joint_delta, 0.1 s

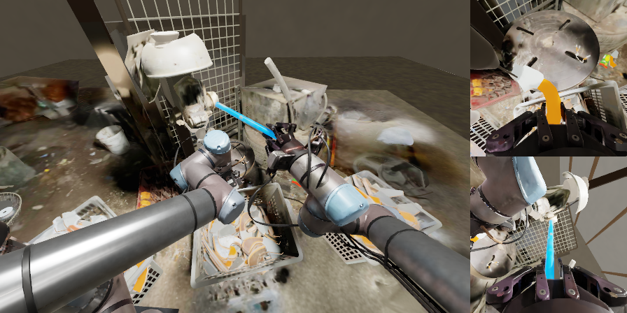R joints 88 -99 134 -214 -64 -251, 510 -78 722, 92 39 -3, 16 -29 94, 31. L joints 47 -88 114 -126 -79 137, 498 89 449, 25 2 -97, 2 -100 -2, 35. Camera 76 5 1016, 72 5 -69, 5 -100 -3

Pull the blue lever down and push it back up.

R496447473622503470501 L500500500500500500465
